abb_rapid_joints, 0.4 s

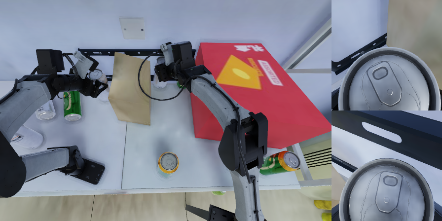R joints 41 138 121 -23 -8 -4, 477 136 129, 49 60 -63, 76 -65 -4, 67. L joints 24 70 41 -23 28 28, 316 364 127, 69 -21 -69, -26 -97 4, 85. Camera 7 0 693, 44 9 -89, 32 -95 6
T_ROB_R: MoveAbsJ [41.3,137.9,121.4,-23.1,-7.8,-3.6], vmax, fine, tool0;
T_ROB_R: g_MoveTo 66.6;
T_ROB_L: MoveAbsJ [23.8,69.8,40.8,-22.5,28.2,28.1], vmax, fine, tool0;
T_ROB_L: g_MoveTo 84.6;

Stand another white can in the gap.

T_ROB_R: MoveAbsJ [41.8,137.8,117.5,-24.8,-6.6,-2.9], vmax, fine, tool0;
T_ROB_R: g_MoveTo 81.7;
T_ROB_L: MoveAbsJ [23.7,69.1,40.4,-21.4,27.7,27.8], vmax, fine, tool0;
T_ROB_L: g_MoveTo 25.2;
